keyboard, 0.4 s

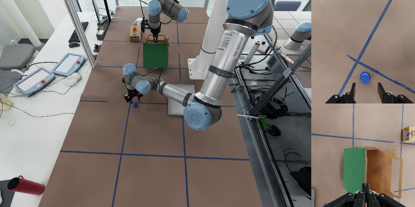R -3 735 1115, 1 95 31, 5 -31 95, 4. L -155 946 694, 0 100 0, 91 0 42, 55. Camera 1013, 0 82 58, 100 1 0

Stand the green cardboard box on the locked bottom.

R> a1 f5 s19 i4 x4 L> x1
